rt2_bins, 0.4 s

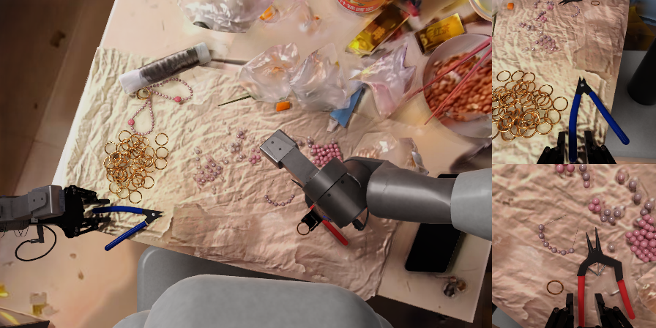R 241 -132 38, 0 -1 -100, 65 -76 0, 26. L 251 257 18, 7 -82 -57, -100 -9 0, 24. Camera 102 3 1277, 18 0 -98, -2 -100 0

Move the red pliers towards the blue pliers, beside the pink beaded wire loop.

0 128 129 114 129 129 126 164 128 128 128 128 128 128 166
